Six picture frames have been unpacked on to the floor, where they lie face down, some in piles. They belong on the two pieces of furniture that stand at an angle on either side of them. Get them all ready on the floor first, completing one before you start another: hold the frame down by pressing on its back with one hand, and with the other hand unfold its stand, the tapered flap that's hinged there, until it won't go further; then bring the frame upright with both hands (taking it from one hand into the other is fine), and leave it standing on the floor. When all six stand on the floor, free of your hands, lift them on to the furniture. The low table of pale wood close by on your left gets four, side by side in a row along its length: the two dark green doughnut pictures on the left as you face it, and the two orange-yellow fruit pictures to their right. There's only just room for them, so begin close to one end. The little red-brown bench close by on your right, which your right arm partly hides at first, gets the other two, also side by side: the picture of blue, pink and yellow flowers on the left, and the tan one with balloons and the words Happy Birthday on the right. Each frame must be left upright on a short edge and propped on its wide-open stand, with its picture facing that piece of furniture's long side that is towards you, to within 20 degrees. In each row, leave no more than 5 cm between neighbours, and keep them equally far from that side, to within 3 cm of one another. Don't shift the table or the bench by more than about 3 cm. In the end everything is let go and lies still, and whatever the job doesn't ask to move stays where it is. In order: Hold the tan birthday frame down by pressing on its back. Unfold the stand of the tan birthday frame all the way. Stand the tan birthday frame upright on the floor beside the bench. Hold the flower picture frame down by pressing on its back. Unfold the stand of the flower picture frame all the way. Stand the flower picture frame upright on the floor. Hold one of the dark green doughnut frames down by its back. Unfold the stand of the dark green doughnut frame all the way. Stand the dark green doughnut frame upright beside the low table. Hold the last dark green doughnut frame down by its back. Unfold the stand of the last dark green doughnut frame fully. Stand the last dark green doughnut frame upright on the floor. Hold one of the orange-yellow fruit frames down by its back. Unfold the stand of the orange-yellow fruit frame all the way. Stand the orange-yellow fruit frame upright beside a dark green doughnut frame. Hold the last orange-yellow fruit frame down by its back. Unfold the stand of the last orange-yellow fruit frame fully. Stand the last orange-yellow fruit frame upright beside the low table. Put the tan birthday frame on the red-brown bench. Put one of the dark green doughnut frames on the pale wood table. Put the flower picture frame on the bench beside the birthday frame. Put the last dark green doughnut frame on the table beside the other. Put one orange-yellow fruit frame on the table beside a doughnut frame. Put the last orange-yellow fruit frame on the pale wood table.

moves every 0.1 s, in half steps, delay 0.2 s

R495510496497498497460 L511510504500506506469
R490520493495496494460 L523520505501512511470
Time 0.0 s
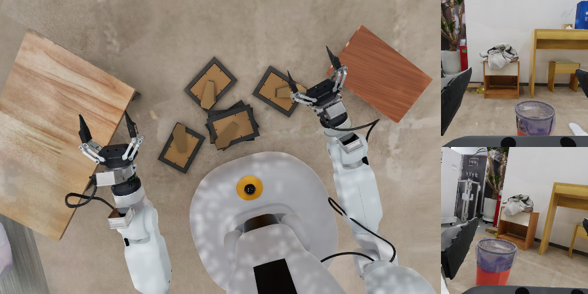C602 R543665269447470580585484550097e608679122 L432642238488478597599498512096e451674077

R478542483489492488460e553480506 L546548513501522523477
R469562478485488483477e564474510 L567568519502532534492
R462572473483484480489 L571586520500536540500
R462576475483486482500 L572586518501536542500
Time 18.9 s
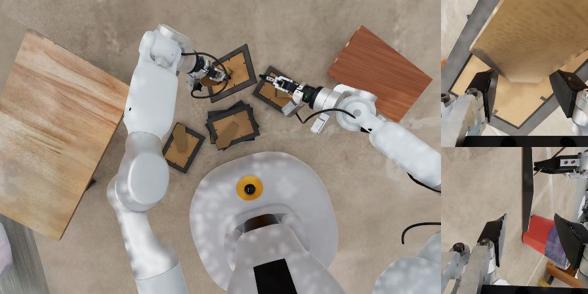C602 R527725259425557534445418518047e648647180 L498741261556581485434555552047e453628199

R490506497503498499500
R483512495505498497500
R466524494505500497500
R456534492504500495500
R452534499
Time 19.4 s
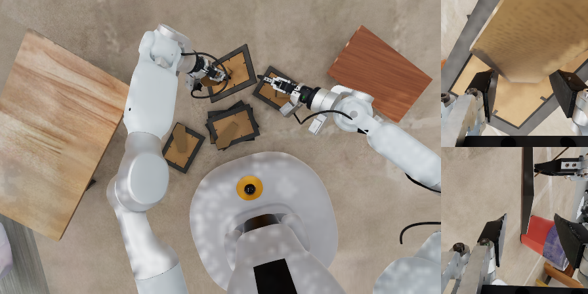C602 R525726259426557535444418515047e647649180 L498741261556581485434555552047e453628199

R455530509
R470522514
R482516509
R492510504
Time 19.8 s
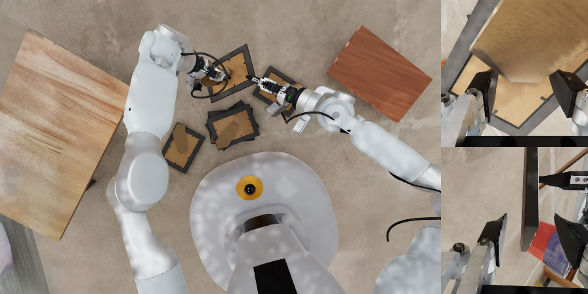C602 R517732259427558536443419514047e641656182 L498741261556581485434555552047e453628199

R497506501
R500504500
hold
R501504498
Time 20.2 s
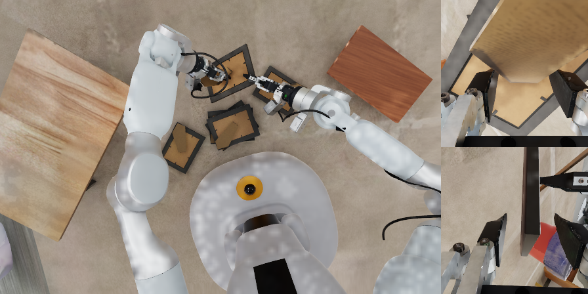C602 R515733260427558536443419514047e639658182 L498741261556581485434555552047e453628199

R501504498
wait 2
R500502500500498500460
R500500500500500500460
R499498502502500501464
R498498499502500501483
R501502498500500500488
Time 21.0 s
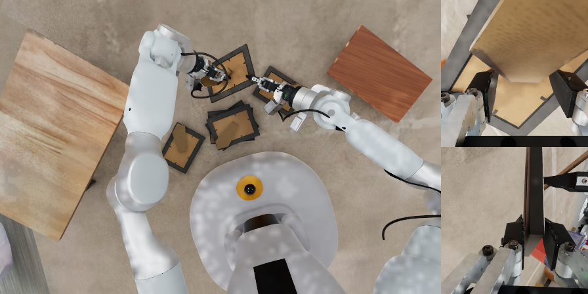C602 R516734260427558536443419514015e639658182 L498741261556581485434555552047e453628199

R501502498500500500488
R501502498500500500488
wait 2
L501498503
L500496506
L502494507
L500494506
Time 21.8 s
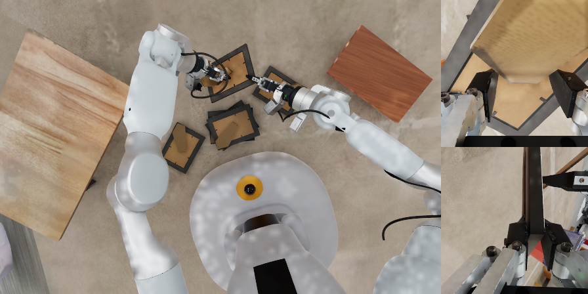C602 R515733260427557536443419513013e639658182 L498741261556581485434555552047e453628199

L501496504
L501496504
L501496504
L501496504
L501496504
L501496504
L501496504
R501502496
R499504496
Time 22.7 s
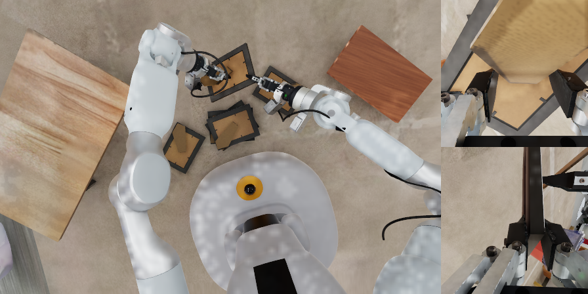C602 R515733261427557537443419513013e639658182 L498740261556581485434555551047e453628199

R499504496
R499504496
R499504496
R499504496
R499504496 L500500500500500500531
R499504496 L500500500500500500531
R499502497 L500500500500500500527
R496488511 L497512491497500501511
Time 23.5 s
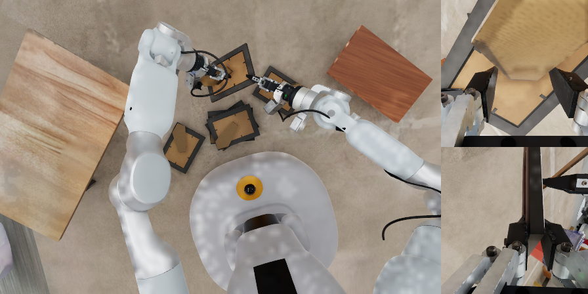C602 R516734260427558536443419514013e639658182 L499739262557581486434555552058e454628200

R498486512 L497512489
R499490510 L496508492
R498492506 L497504497
R499496504 L497502497
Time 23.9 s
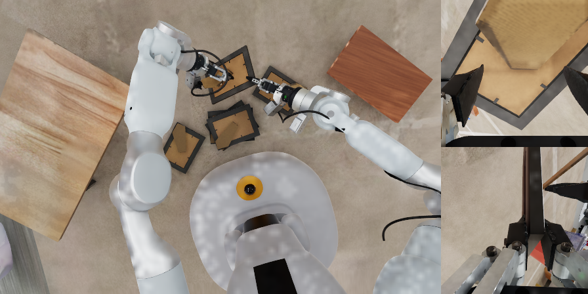C602 R516735259427558536442419514013e639658182 L499740262557581485435556551076e454628200

L498500499
L498498499
R502500501 L475468505
R506500502499500497490 L455438511
R527498515499504489490 L441426515
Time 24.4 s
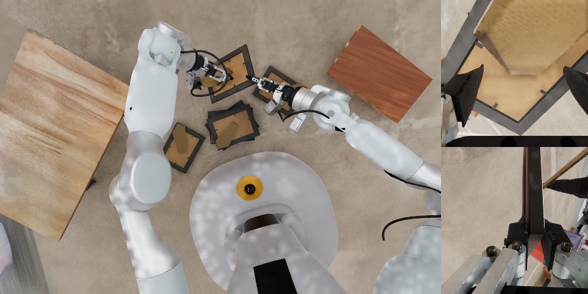C602 R515734260427558536443419513013e639658182 L498739261557581485435556551076e453627199

R548492528500506481490 L445434508
R577486547503510465490 L458460493
R600486561506512456490 L464478489
R606482569509512451490 L471488485
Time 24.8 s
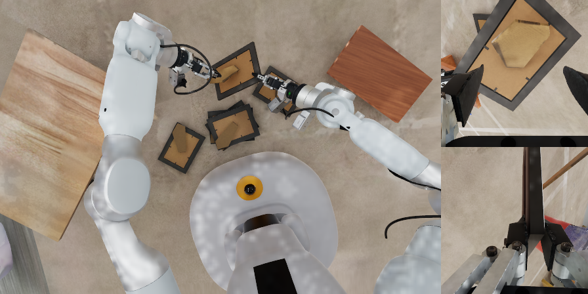C602 R523735263435566538434426517013e640655184 L487726263557581485434555551076e446618199

R612488571509512444490 L472488489
R605494571509512444490 L471486491
R603500572509510444490 L469488490
R600512574509510444490 L470488488
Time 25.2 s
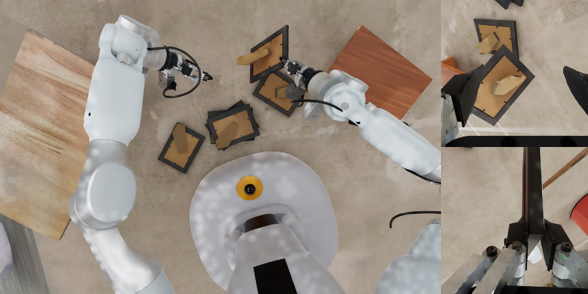C602 R547733276469583546413455521013e641650190 L481724261557581485434555551076e441614198

R600520574509512444490e448528538 L472488489
R599530571509512444490e437534539 L476488490
R598538569507514444490 L477490493
R598546567507514445490 L485492493
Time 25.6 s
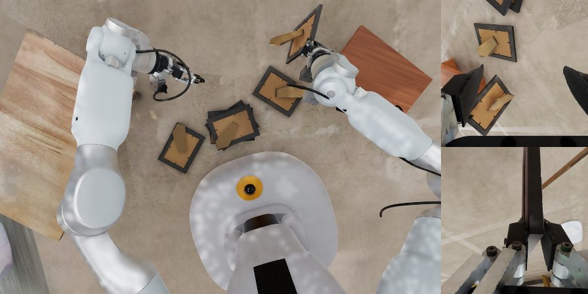C602 R569736291508584553404492527013e632653198 L475722259557581485434555551076e437612196

R594548567506512447490 L490494497
R573550548503508459490 L496496499
R552550533501506469490
R528542517501504484490
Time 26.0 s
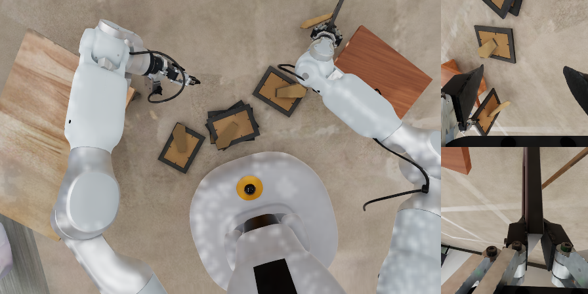C602 R588744305542572555410525535013e618659205 L472720258557581485434556551076e435610195

R511534506500502494490
R504520499
R504514495
R504508493
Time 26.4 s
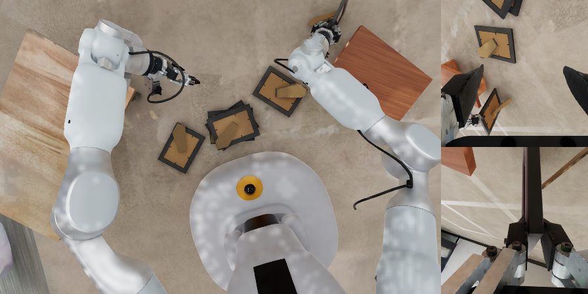C602 R593752308549568554413533537013e610661208 L472720258557581485434555551076e435610195

R505508491
R504506495
R503502497 Le505492504
R505502497 Le505492504
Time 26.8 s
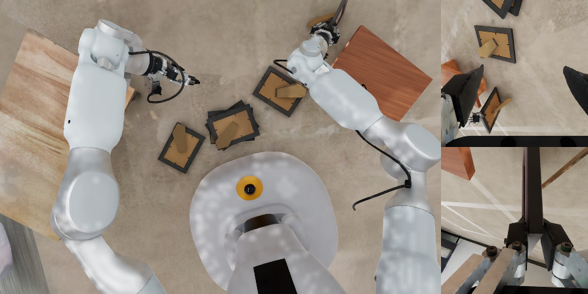C602 R592753307550568554413533537013e610662208 L472720258557581485434555551076e435610195

R505502497
R505500497
R505500497
R504500499
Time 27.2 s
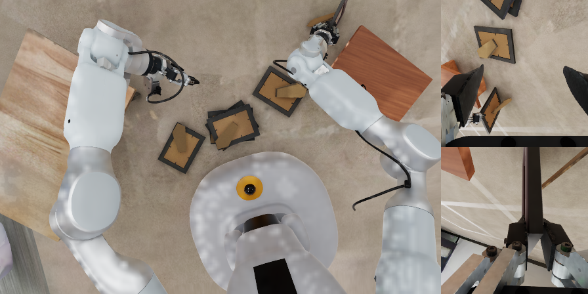C602 R592753307550568555413533537013e609662208 L471720258556581485434555551076e436609195

hold
hold
hold
hold
